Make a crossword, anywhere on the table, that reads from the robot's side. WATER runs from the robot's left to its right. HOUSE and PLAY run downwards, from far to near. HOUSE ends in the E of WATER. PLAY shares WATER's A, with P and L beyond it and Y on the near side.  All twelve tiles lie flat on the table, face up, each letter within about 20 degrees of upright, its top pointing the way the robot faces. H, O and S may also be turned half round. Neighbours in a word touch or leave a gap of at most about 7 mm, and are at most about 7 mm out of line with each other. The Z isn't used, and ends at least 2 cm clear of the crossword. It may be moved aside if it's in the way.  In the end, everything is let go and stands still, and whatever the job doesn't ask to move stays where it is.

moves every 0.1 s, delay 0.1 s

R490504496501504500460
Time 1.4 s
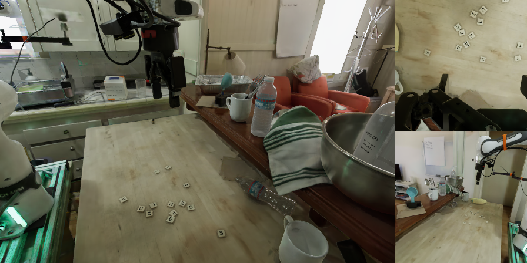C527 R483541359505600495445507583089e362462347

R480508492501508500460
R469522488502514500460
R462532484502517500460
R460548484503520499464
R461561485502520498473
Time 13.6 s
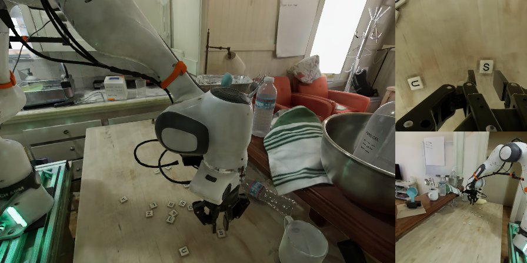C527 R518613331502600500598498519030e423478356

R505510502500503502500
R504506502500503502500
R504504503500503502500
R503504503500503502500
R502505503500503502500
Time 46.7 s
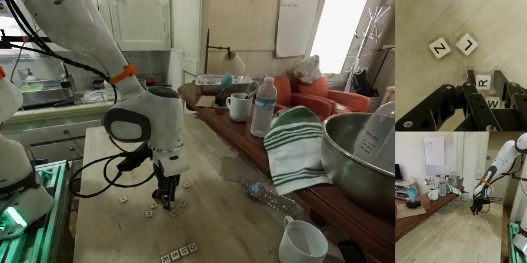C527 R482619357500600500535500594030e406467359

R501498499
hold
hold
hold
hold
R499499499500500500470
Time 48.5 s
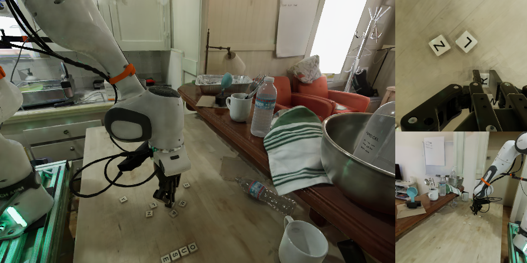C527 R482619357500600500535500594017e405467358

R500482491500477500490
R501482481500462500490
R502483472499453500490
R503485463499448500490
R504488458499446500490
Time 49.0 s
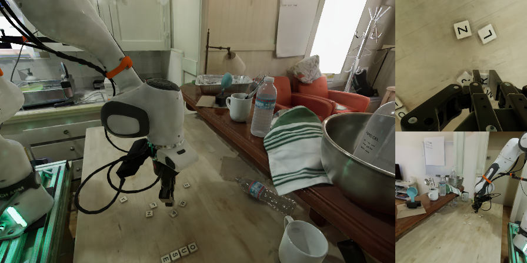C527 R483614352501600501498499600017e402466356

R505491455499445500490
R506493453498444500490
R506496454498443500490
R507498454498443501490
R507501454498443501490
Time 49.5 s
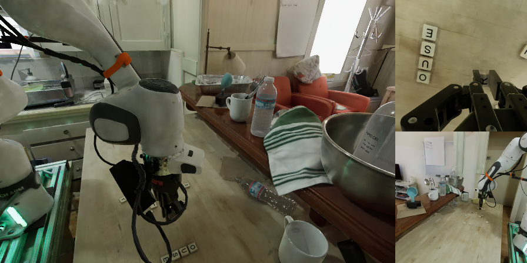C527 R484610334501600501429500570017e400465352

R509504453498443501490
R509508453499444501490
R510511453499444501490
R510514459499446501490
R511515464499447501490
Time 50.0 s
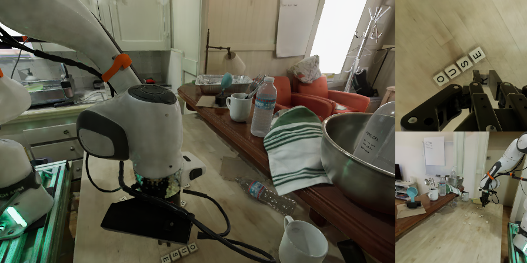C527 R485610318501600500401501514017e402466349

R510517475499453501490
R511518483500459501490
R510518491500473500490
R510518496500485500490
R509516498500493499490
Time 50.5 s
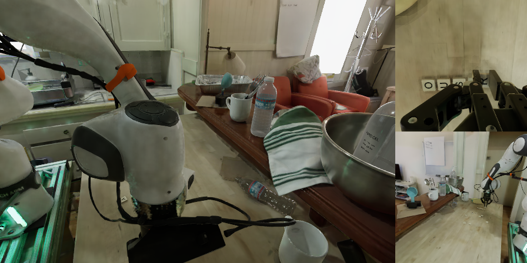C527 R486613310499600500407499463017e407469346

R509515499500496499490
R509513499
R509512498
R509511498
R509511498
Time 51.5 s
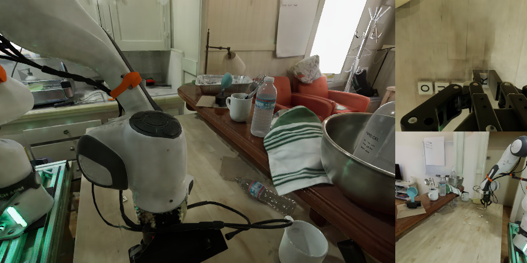C527 R486617310499600501409499459017e410470346

R507506499
R505505499
R503503499
hold
hold
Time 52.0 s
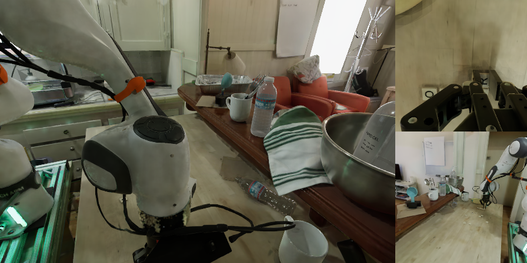C527 R488619309500600500409500458017e412471345

R499498500
R499498501
R498499501
R498499501
R498499501
R498499501
R498499501
R498499501
R498499501500500500518
R498499501500500500518
R498499501500500500518
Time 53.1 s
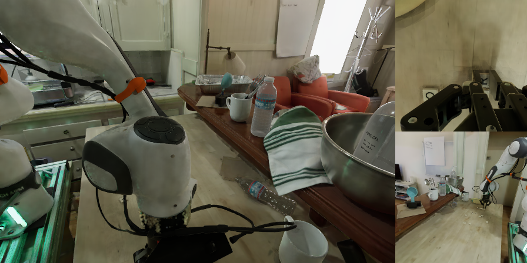C527 R488619309500600500409500458021e412471345

R498499501500500500510
R498499501
R499498501
R499498501
R499498501
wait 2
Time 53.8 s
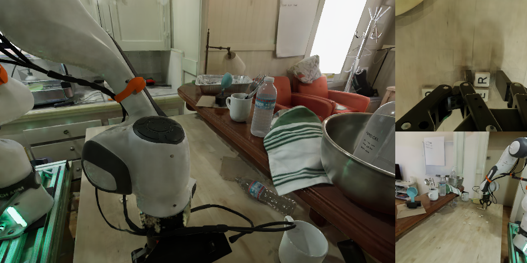C527 R488619309500600500409500458036e412471345

hold
hold
R500495500
R501491500
R498484509
R494480518
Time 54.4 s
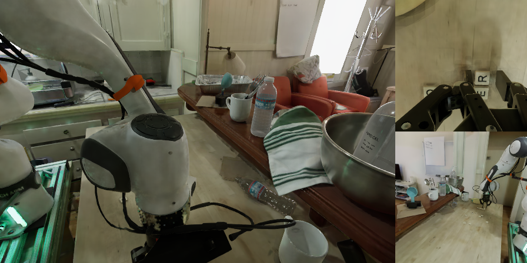C527 R488617309501600500409501458036e411470346

R488480536500499501495
R483481550499499502495
R478486566
R474490575499500502500
R472494579
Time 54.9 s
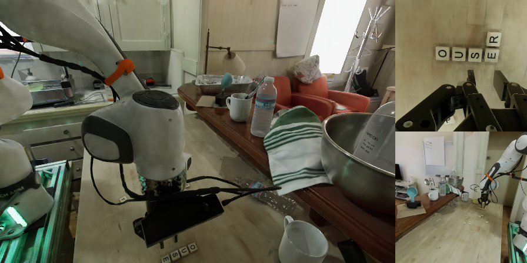C527 R485612328500600501410501456030e402466351

R472495579499500501500
R473496577
R475497576499500499500
R477497575
R478498576499500498500
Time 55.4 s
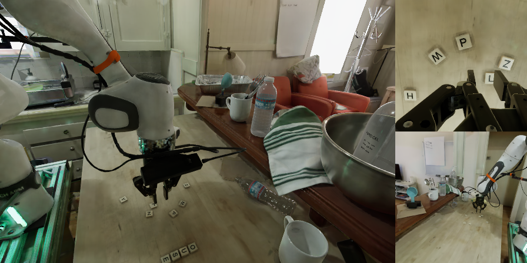C527 R475611359498600501411499454030e394463357

R479499575
R480500575499500498500
R483504567
R486507560499500499500
R491512545
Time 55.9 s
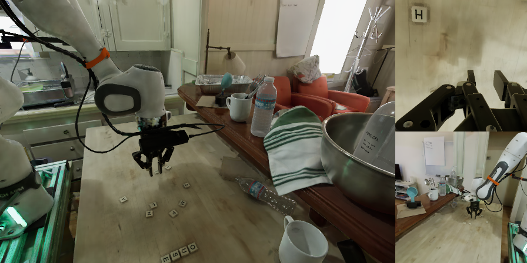C527 R467611387499600501413500451030e390463362

R495518534
R500521520
R503522511
R505520506
R506517505
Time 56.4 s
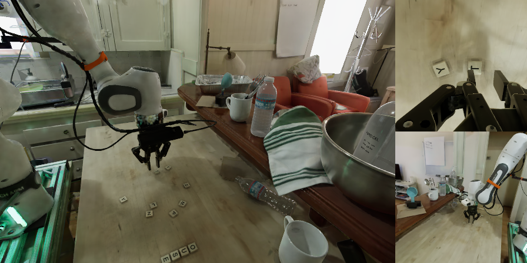C527 R465615395500600500413500451030e393463364

R507513505
R508510504
R508508504
R508507504
R508506504
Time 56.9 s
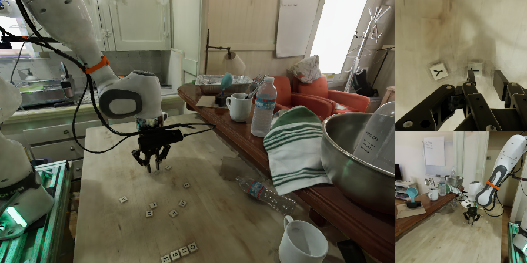C527 R464617395499600500413500451030e395464365

R508506504
R508506504
R506505503
R504503502
R502501501
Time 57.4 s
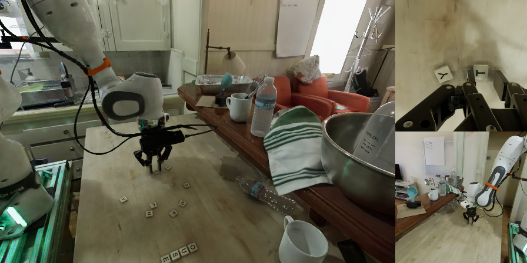C527 R466619396500600500412500452030e398465365

hold
hold
R499498500
R498498500
R499498499
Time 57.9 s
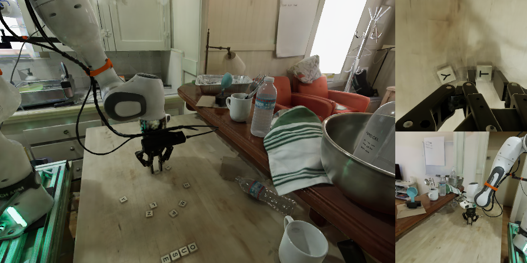C527 R467619396500600500412500452030e399465366

R499498499
R499498499
R499498499
R499498499
R499498499500499500470
R499498499500499500470
R499498499500499500473
R499498499500499500482
R498499499500499500483
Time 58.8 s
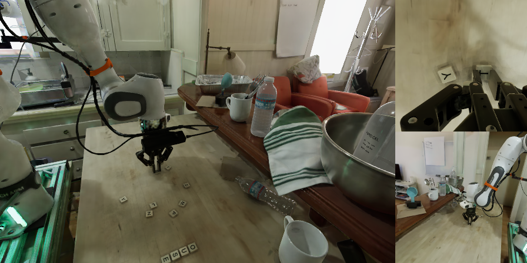C527 R467619396500600500412500452018e399465366

R498500499500499500483
R497500498
R497500498
R498500499
hold
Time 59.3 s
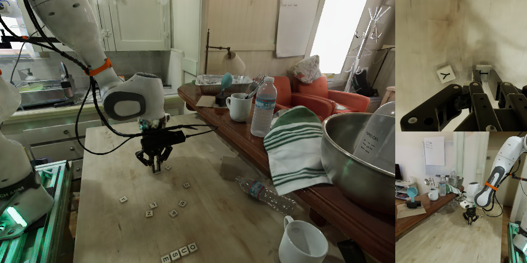C527 R466619396500600500412500452017e398465365

R500495500
R500490500
R502484491
R503479482500502501490
R507479465
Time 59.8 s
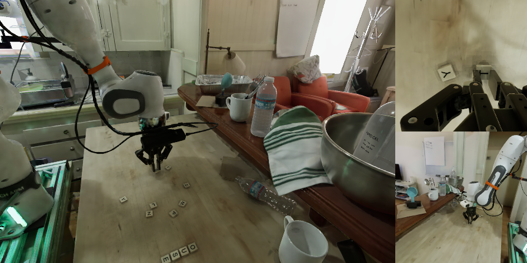C527 R467616395501600500413500451017e396464365

R511481451501503501490
R514487435501504501490
R515492426501504501490
R516496421501503501490
R516499421501503501490
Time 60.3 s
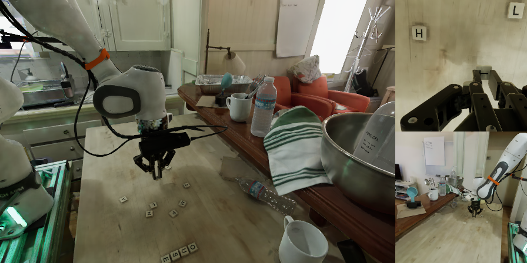C527 R472611374501600500412500453017e390463359

R517500421501503501490
R519500422500503501490
R522502423
R524504423500502502490
R524511430500502502490
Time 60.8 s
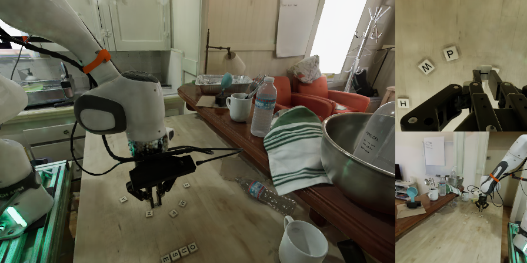C527 R476609344502600500410502456017e391463354

R523516437500503503490
R520522452501503503490
R518526463501502503490
R515527477
R513525486
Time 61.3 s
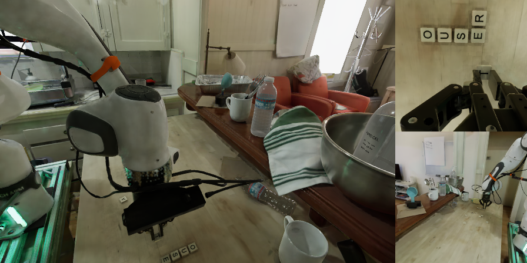C527 R479612325501600500409501458017e398465351

R511522492
R510519494
R510515495
R510513496
R510511496
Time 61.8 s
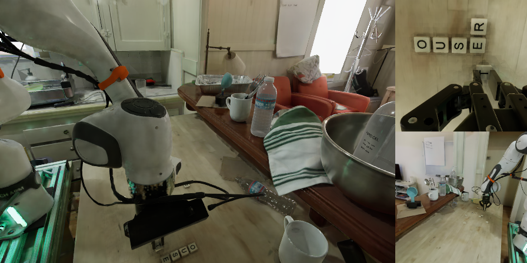C527 R480616323499600500409500457017e403467350

R510510496
R510509496
R510509496
R509508497
R506507497
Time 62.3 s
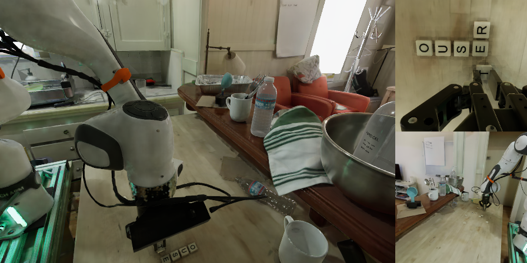C527 R481617323500600500409500458017e405467350

R503504498
hold
hold
R498499501
R498499501
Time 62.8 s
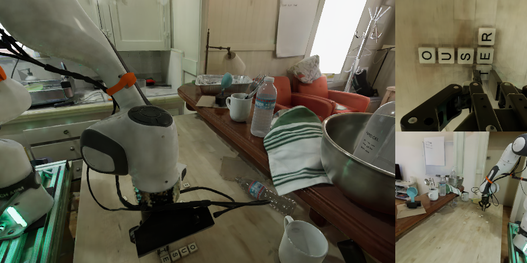C527 R483619322500600500409500458017e408469349

R498499501
R498499501
R498499501
R498499501
R498499501
R498499501
R498499501500500500518
R498499501500500500518
R498499501500500500518
R499498501500500500510
R499498501
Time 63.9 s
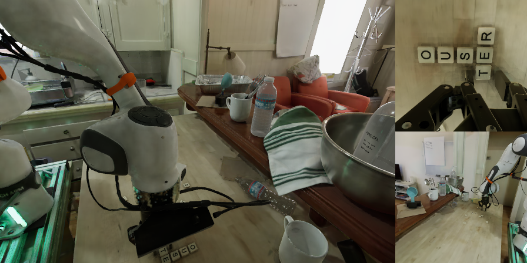C527 R482619322499600500409500458036e408469349

R500498501
R500498500
R500498500
R500498500
hold
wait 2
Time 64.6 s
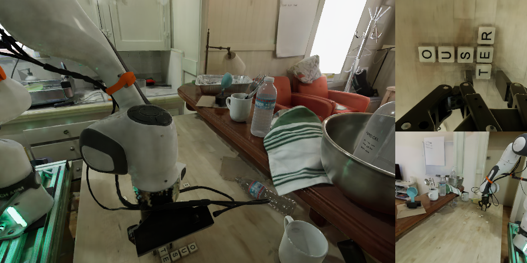C527 R482619322500600500409500458036e407468349

R499495500
R499490500
R501484508
R501479516
R504479532500501501494
R506481545499501501495
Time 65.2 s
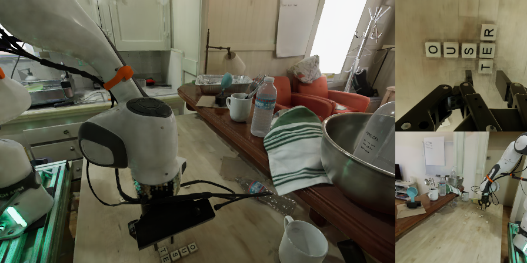C527 R484615324501600501409501458035e404467350

R508486559
R509491568
R510496572
R512499572
R513502569
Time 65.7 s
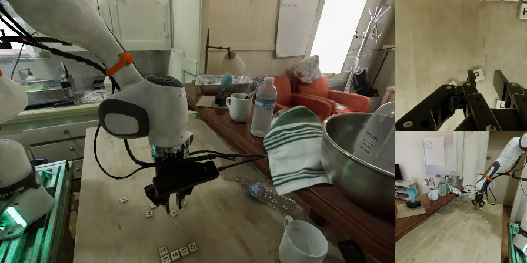C527 R488610347502600501410502457030e401465355

R516504567499502502500
R518508559499502502500
R518514552498502503500
R517521539498502503500
R515525529498502503500
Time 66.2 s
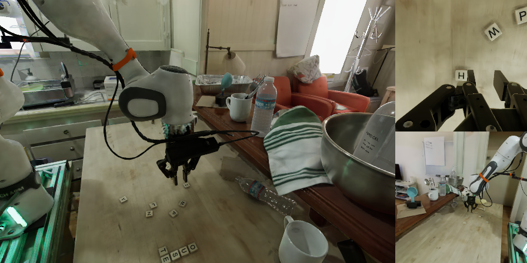C527 R491610372502600502410503457030e403466360

R513526516498502503500
R512524508498502502500
R512521503
R512518502
R511515502
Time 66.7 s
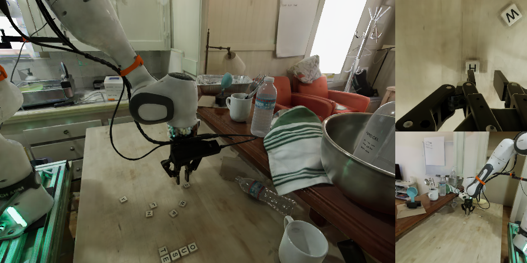C527 R492615377500600501409500458030e408469362

R511513502
R510511502
R510510502
R510509502
R510509502
R510509502
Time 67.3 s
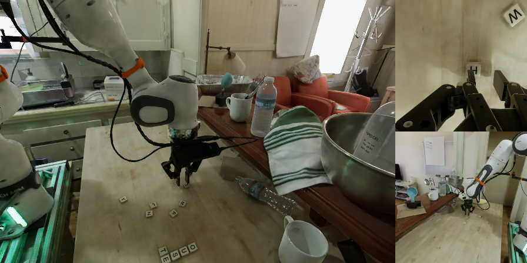C527 R493617377500600501409500458030e410470363

R509509502
R506507502
R504504501
hold
hold
